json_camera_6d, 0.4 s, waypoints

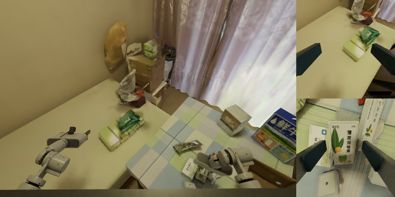R 330 403 816, 11 54 84, 89 33 -33, 67. L -419 206 872, -1 -8 100, 100 3 1, 94. Base. Camera 949, 0 -71 -71
{"right": {"position": [0.330, 0.403, 0.816], "rotation": [0.450, -0.776, 0.441, 0.886, 0.328, -0.327], "gripper": 0.067}, "left": {"position": [-0.419, 0.206, 0.872], "rotation": [0.034, -0.996, -0.080, 0.999, 0.033, 0.013], "gripper": 0.094}, "base": [0.000, 0.000, 0.000]}

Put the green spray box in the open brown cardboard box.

{"right": {"position": [0.334, 0.408, 0.825], "rotation": [0.451, -0.776, 0.441, 0.886, 0.328, -0.329], "gripper": 0.067}, "left": {"position": [-0.418, 0.206, 0.872], "rotation": [0.035, -0.996, -0.081, 0.999, 0.034, 0.013], "gripper": 0.094}, "base": [0.000, 0.000, 0.000]}
